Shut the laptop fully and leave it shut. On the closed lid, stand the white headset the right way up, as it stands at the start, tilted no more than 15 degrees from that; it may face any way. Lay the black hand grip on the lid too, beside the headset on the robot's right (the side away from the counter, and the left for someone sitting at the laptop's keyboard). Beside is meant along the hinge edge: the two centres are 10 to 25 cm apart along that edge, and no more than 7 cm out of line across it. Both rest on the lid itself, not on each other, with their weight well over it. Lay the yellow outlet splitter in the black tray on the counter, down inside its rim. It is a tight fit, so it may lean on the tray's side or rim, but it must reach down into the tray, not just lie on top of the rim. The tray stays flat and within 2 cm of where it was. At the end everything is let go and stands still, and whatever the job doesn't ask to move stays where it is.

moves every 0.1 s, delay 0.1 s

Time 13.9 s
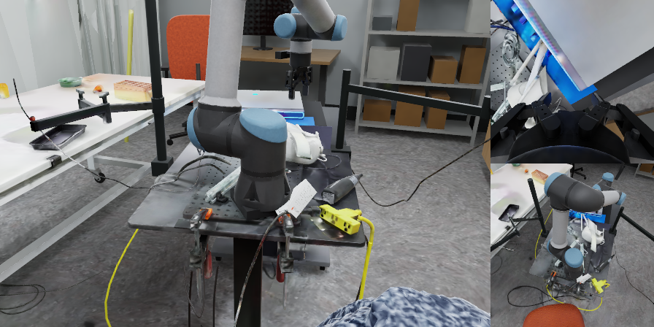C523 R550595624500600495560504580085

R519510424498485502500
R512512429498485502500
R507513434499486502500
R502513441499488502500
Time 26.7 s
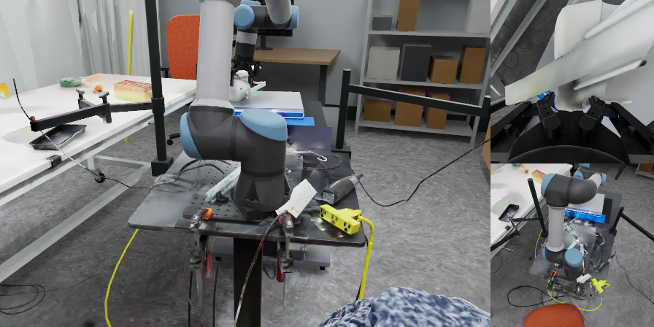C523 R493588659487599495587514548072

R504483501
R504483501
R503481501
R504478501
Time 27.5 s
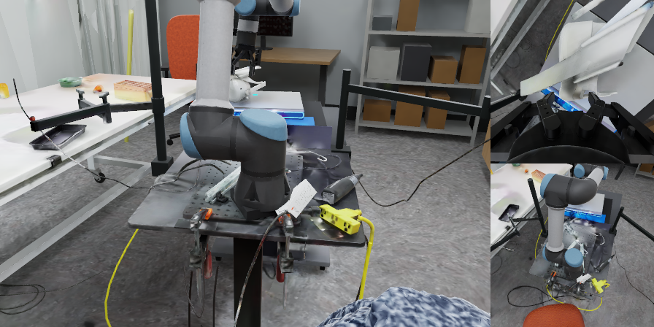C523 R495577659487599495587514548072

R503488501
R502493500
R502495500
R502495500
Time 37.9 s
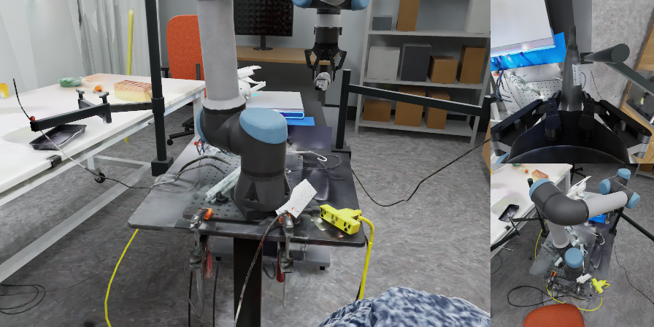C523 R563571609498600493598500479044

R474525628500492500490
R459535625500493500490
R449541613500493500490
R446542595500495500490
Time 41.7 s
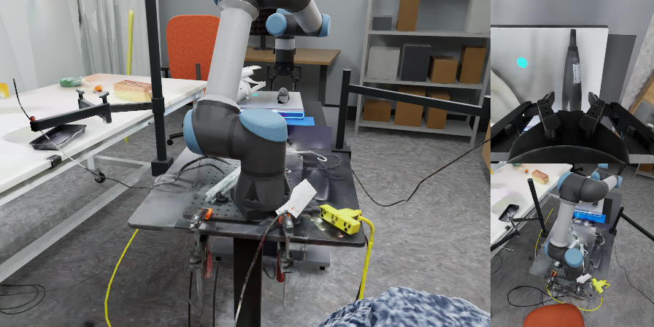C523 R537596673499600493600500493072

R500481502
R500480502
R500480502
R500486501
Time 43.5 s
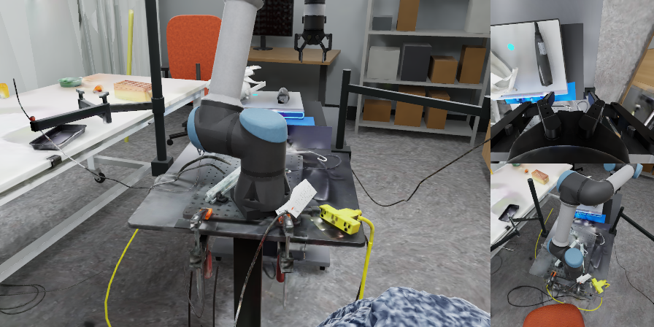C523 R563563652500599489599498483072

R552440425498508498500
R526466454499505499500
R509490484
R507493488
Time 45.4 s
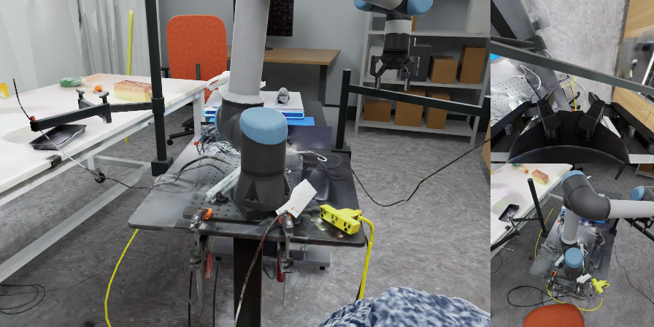C523 R613579561493597475587494451072

R481559368494516504500
R463558377495515505500
R449555390496515506500
R439550407497514506500
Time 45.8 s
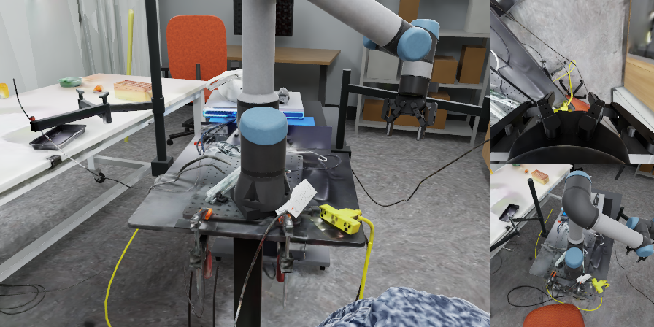C523 R602600516482594471576495435072

R434545424497513506500
R434539441498512506500
R438533456499510505500
R447526470500509504500
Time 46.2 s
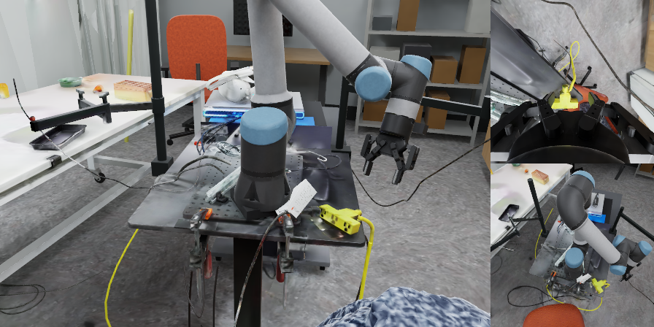C523 R579615492470591473565498424072

R460519481500506503500
R475511490500504502500
R489505496
R497501499
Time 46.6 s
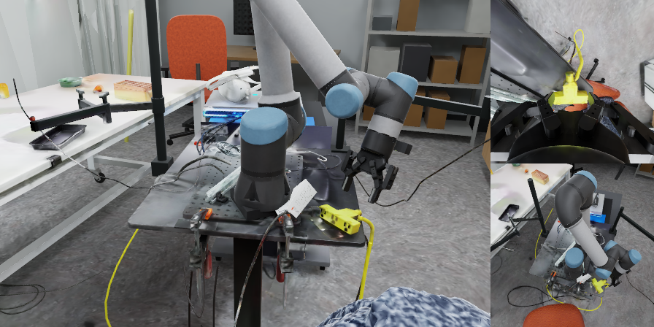C523 R568621487466591475561500421072

hold
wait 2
R497505498
R495510497
R493515495
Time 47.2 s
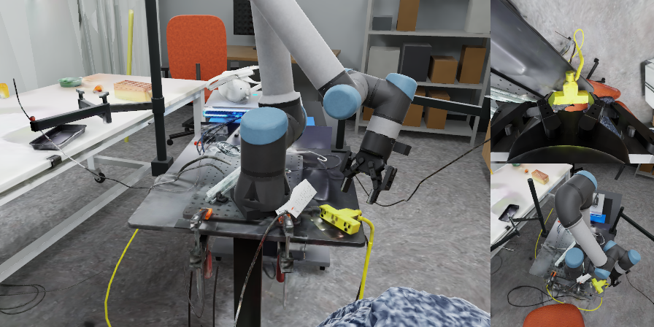C523 R567622486466591474561500421072

R493515496
R492515495500499500500
R493514496
R493515496
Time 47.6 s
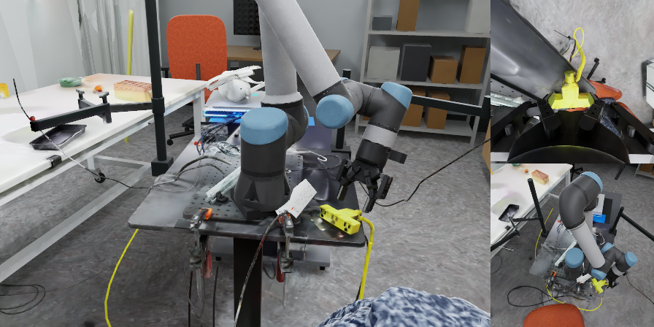C523 R565627484467591474561500421072

R494516496
R494513497
R496510497
R497507498
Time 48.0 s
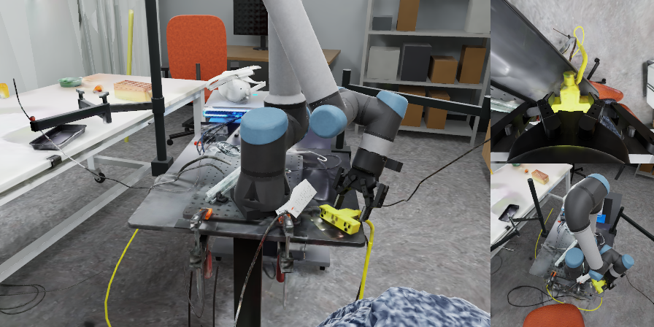C523 R563631483467591474561500421072

R497506499
R498503500500500501460
R499501500500500501460
R500500500500500501460
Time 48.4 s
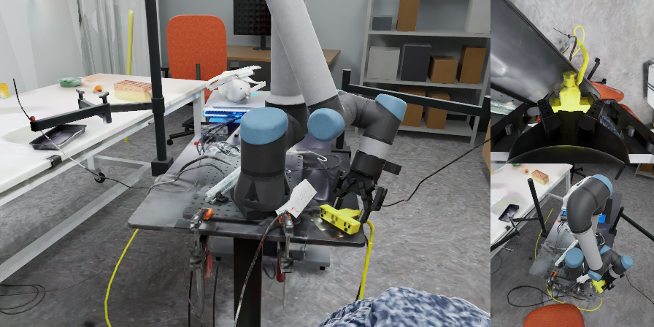C523 R563633483467591474561500421056

R499500500500500500460
R500499500500500500460
R500498500500500500461
R500498500500500500461
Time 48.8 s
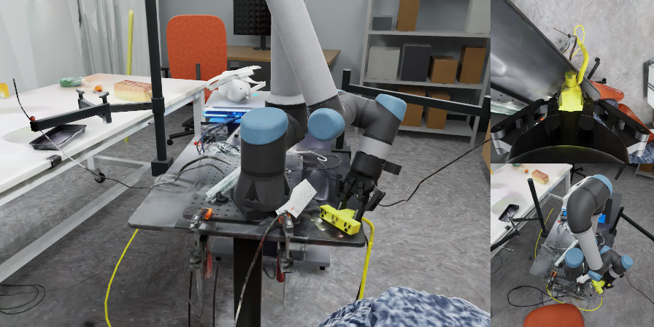C523 R563633483466590474561500421039

R500498500500500500461
R500492500
R500486500
R501482500
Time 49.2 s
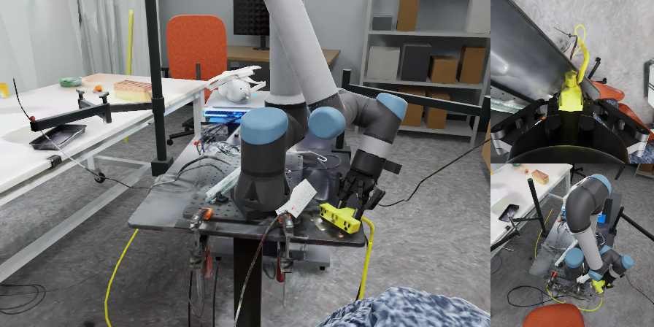C523 R562630483466590474561501421039

R501483500
R501483499
R501483499
R501482499
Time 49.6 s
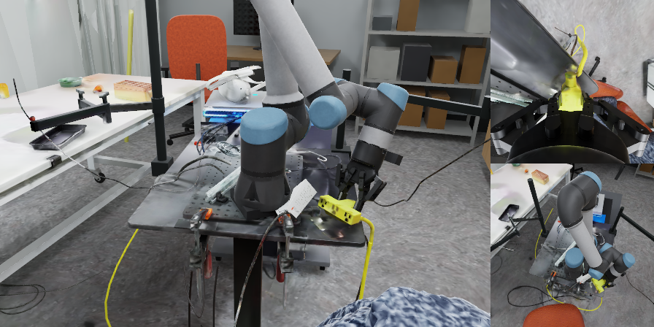C523 R562624483466590474561500421039

R501487500
R501493500
R501498500
hold
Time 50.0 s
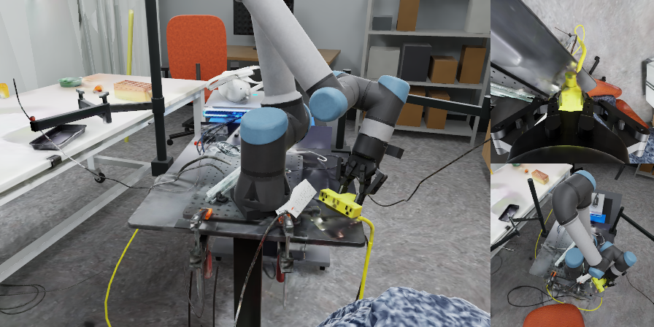C523 R562621483466590474561500421039

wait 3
R502499501500499500490
R504496506500495500490
R508492512501490500490
R511487520501484500490
R514483527502480500490
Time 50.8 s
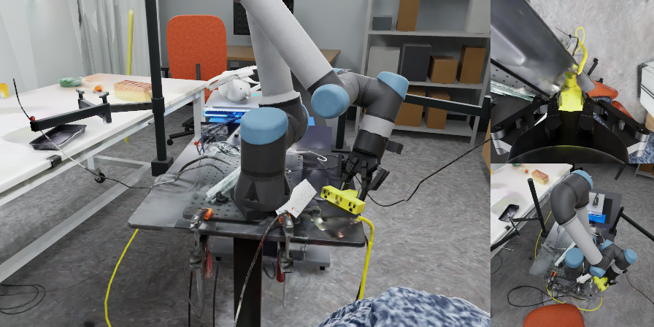C523 R565619486469591471569501428039

R514478535502475501490
R513474542502471501490
R510471549502467501490
R505468554502465501490
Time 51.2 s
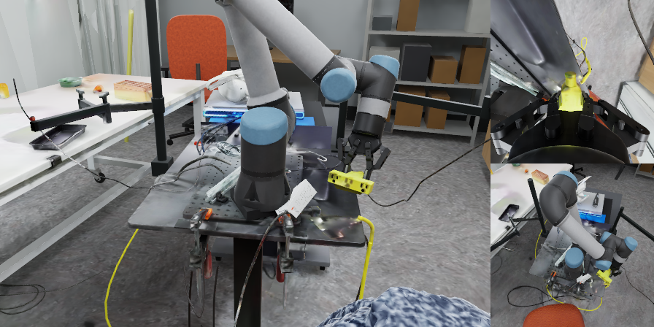C523 R569610501480591464590503456039

R499465558502463502490
R491463560502462502490
R483462561502460502490
R474461559502460502490
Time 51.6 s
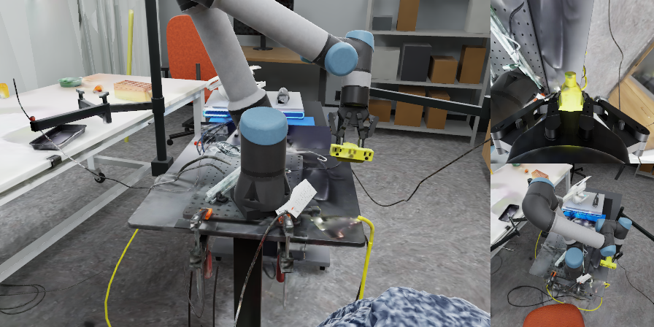C523 R567597522495592461600506502039

R466460556502459502490
R460460550501460502490
R455462543501461502490
R453464534500463502490
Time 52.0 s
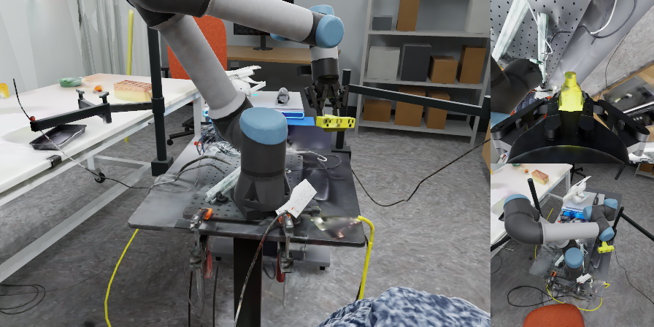C523 R553583541512593464586508550039

R451466526500465502490
R453469519500468502490
R457473513500472502490
R463477507500476502490
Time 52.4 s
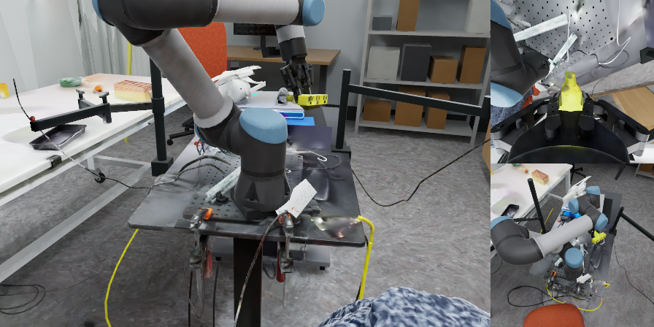C523 R536571549523593472559509580039

R469481503500480501490
R477486501500485501490
R486492501500491500490
R494497500500496500490
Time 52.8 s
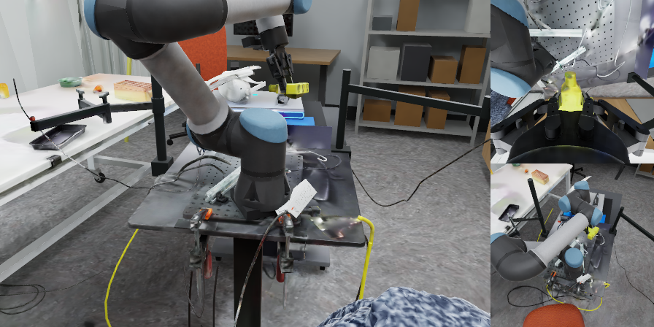C523 R527566549528593477541510590039

hold
hold
hold
hold
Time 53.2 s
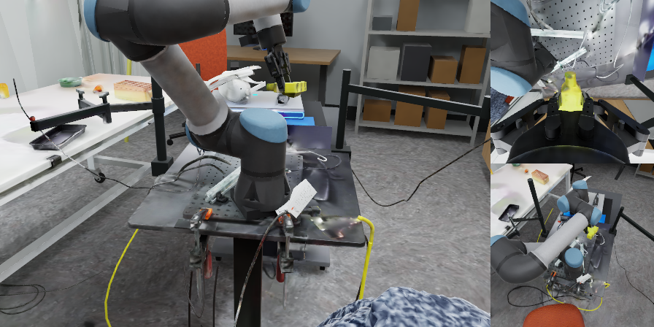C523 R527565549528593477540510591039

R499500501
R495498504500496501490
R489494508500490501490
R483491512499484501490
R477488515499479501490
R470485516499475501490
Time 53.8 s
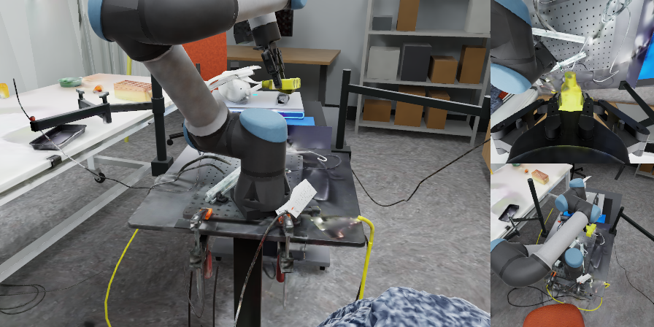C523 R521563553531593482525511596039

R463482517499471501490
R457481516499468501490
R452480514499465501490
R446478510499462501490
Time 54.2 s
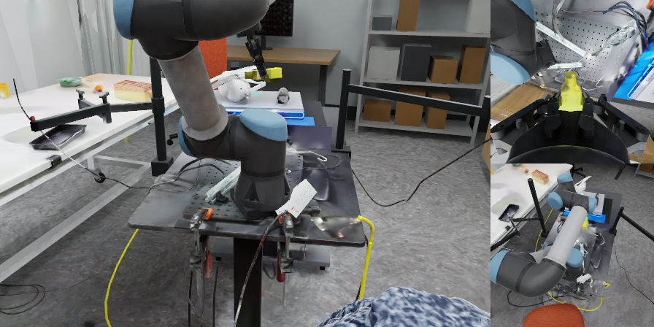C523 R507556558534594494486511598039

R442477506498460501490
R438476500498459501490
R437477494498459500490
R436477487499460500490
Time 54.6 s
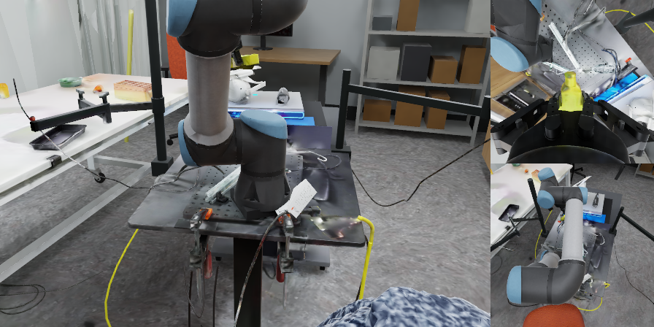C523 R485547559533594510440513579039

R437477482499460500490
R440477476499461500490
R444479472498463499490
R449481468499465499490
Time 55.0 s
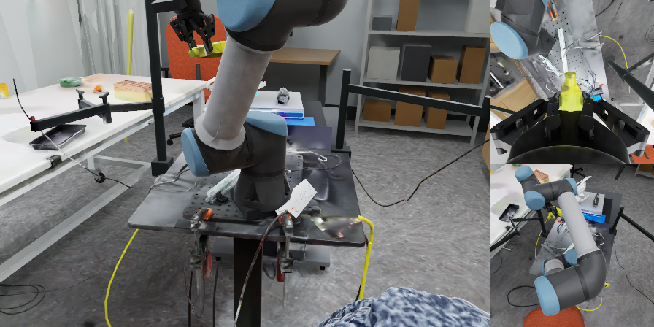C523 R463539550525594523410514541039

R454483467499468499490
R461484467499471500490
R468486469499476499490
R475489473499480499490
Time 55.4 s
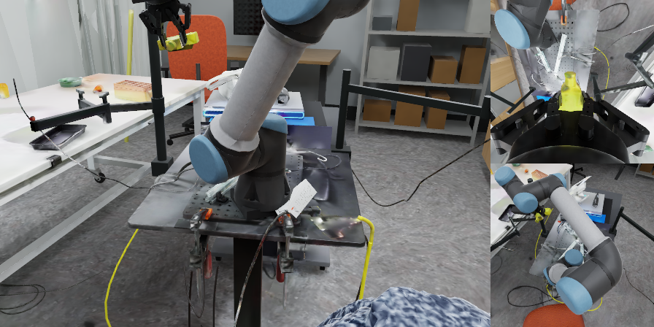C523 R449533538515594529401515505039

R482493480500485499490
R489496488500491500490
R495498495500496500490
R498499499
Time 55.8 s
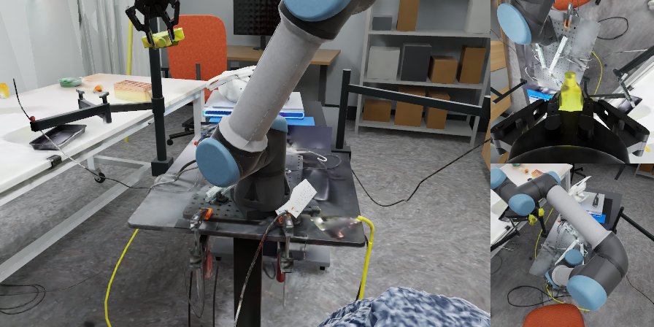C523 R444531533512594531402515492039

hold
hold
hold
R496499503
R486498509500499500490
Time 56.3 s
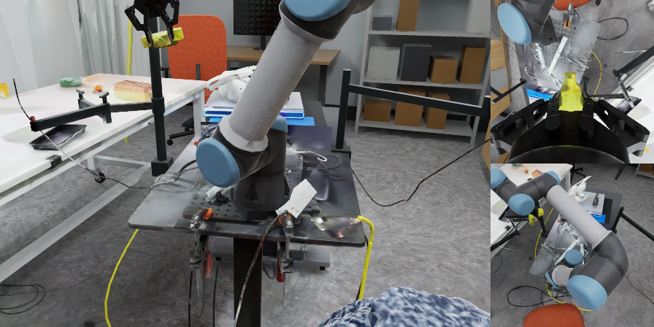C523 R444531533512594531402515491039

R472497519500497500490
R457497529500495500490
R444499539500494500490
R432504548500493499490
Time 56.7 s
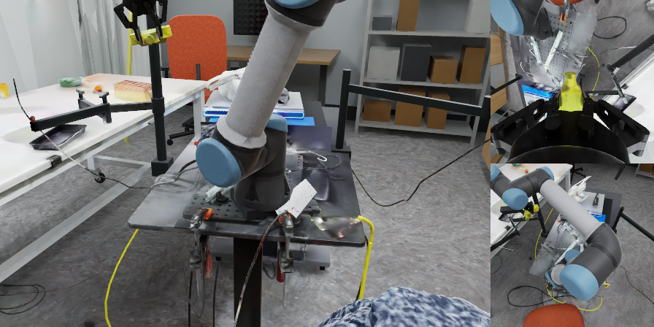C523 R431530542510594532402515486039

R421511555500492499490
R413520561500490499490
R407530565500490499490
R404542568500489499490
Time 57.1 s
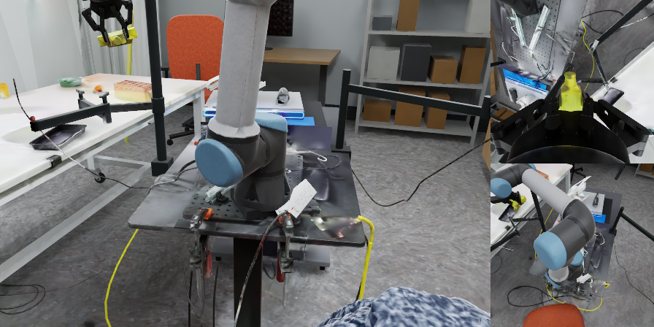C523 R400536563508594533405517475039

R403554568500489499490
R405565566500489499490
R410575563500490498490
R417583559500490498490
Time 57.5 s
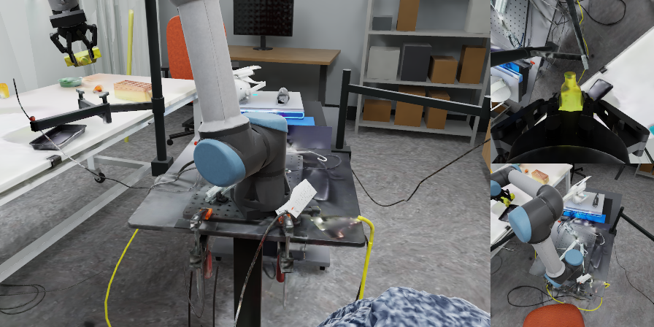C523 R366558587505594534409518463039

R425588552501490499490
R435589545501490499490
R446585538501492499490
R457578531500493499490
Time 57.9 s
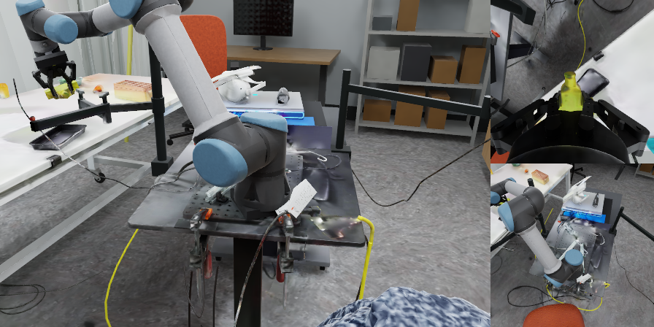C523 R341589604502594535414520452039

R467567523500494499490
R477551516500495499490
R487532510
R494515505
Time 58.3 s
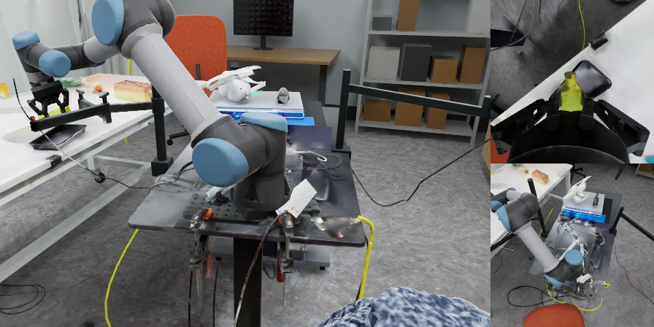C523 R331609610501594535418521447039

R498505502
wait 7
R500506500
R500512500
R500517500
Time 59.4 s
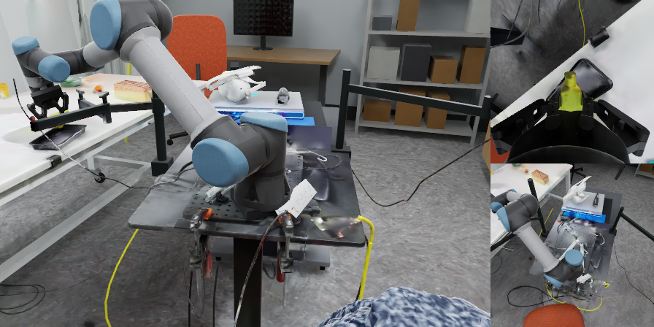C523 R330612611501594535418521447039

R500517499
R500518499
R500514499
R501513499
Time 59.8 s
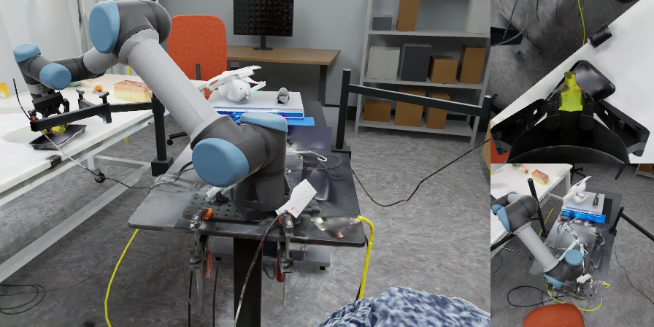C523 R330617611501594535418521447039

R501512499
R501512499
R501511499
R501508499
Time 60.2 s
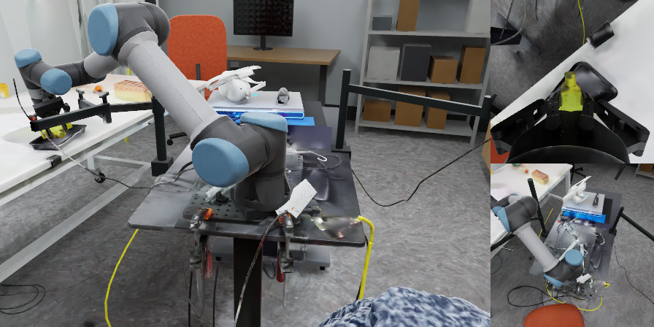C523 R330620611501593535418521447039

R501506499
R501503499500500500523
R501502499500500500523
R501502499500500500523
